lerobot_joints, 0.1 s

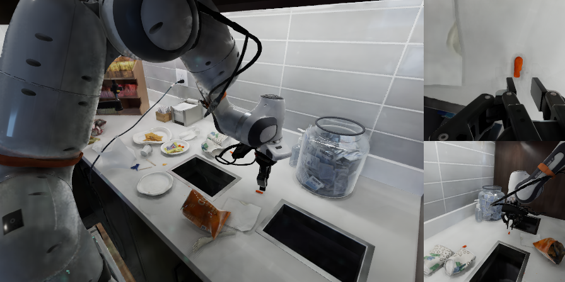R joints -6 26 0 -119 -1 148 65, 595 -57 41, 3 -2 -100, 94 35 2, 25. Camera 43 -365 569, 60 64 -48, 72 -69 -2
{"j1.pos": -5.7, "j2.pos": 26.0, "j3.pos": 0.4, "j4.pos": -118.9, "j5.pos": -1.4, "j6.pos": 147.5, "j7.pos": 65.0, "grip.pos": 29}

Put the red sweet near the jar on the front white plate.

{"j1.pos": -6.2, "j2.pos": 27.1, "j3.pos": 1.3, "j4.pos": -117.5, "j5.pos": -0.2, "j6.pos": 145.0, "j7.pos": 64.1, "grip.pos": 29}
